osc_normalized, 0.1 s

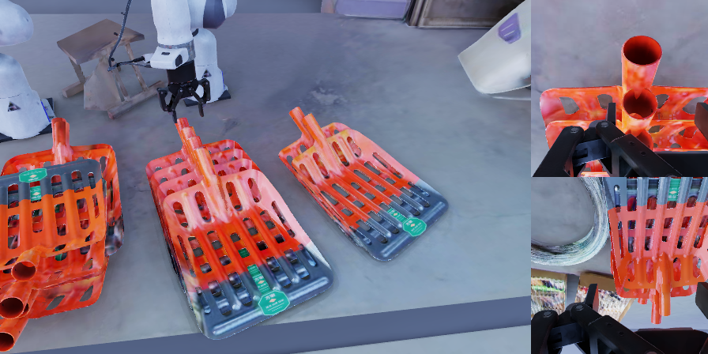R 346 -362 398, 49 -2 -87, 0 100 -2, 88. L 352 163 159, 16 0 -99, -7 100 -1, 73. Camera 1268 -22 809, -65 31 -69, 40 92 4

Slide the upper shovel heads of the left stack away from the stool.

[0.000, 0.000, 0.000, 0.000, 0.000, 0.000, -0.99, 0.017, -0.016, -0.063, -0.006, 0.045, 0.000, -0.65]
